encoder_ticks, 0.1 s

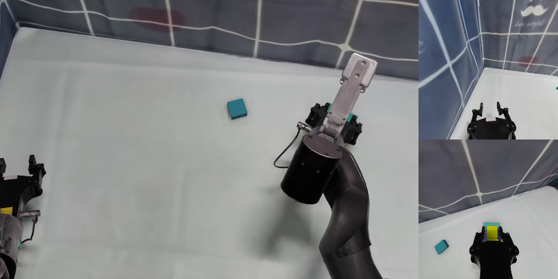R joints 30 3 -32 -75 58 35 -66, 592 -125 65, 67 -22 -70, -31 -95 0, 42. L joints 30 29 -7 -121 -42 28 28, 406 383 89, 83 24 -50, 27 -96 0, 42. Camera 122 20 1068, 36 6 -93, 17 -99 0
2393,2079,1685,1194,2711,2442,1297,42,2388,2373,1964,667,1566,2369,2368,42

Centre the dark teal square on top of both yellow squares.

2395,2077,1689,1183,2718,2454,1284,43,2388,2373,1964,667,1566,2369,2368,42
